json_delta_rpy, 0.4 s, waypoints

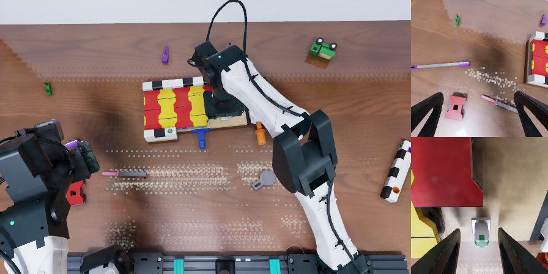R 402 -1 49, 0 -2 -100, 11 -99 2, 43. L 241 344 202, 64 25 -72, 34 -94 -2, 84. Camera 54 30 794, 35 2 -93, 0 -100 -2

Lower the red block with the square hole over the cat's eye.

{"right": {"position": {"x": 2.5, "y": -1.9, "z": 38.3}, "rotation": {"roll": 0.4, "pitch": 0.1, "yaw": 0.0}, "grip": 0.49}, "left": {"position": {"x": -12.4, "y": 24.8, "z": -42.8}, "rotation": {"roll": 0.0, "pitch": 13.8, "yaw": -1.2}, "grip": 0.93}}
